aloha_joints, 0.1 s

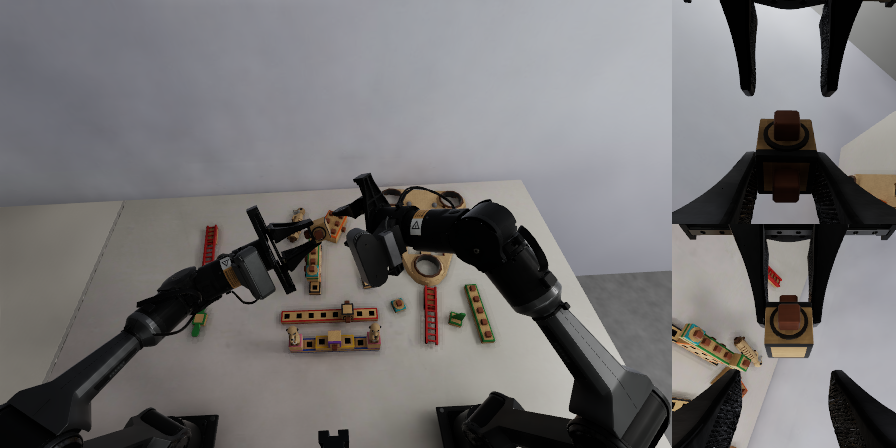R joints 36 73 -89 14 60 -95, 253 -53 432, 47 67 -57, 52 31 79, 50. L joints -26 74 -47 59 -49 -2, 264 13 401, 39 -91 11, -51 -32 -80, 31. Camera -96 -35 887, 62 0 -79, -3 -100 -3
[-0.459, 1.300, -0.827, 1.034, -0.849, -0.040, 0.31, 0.631, 1.273, -1.550, 0.253, 1.045, -1.653, 0.50]

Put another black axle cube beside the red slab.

[-0.457, 1.302, -0.821, 1.036, -0.853, -0.039, 0.00, 0.633, 1.296, -1.548, 0.270, 1.019, -1.678, 0.49]
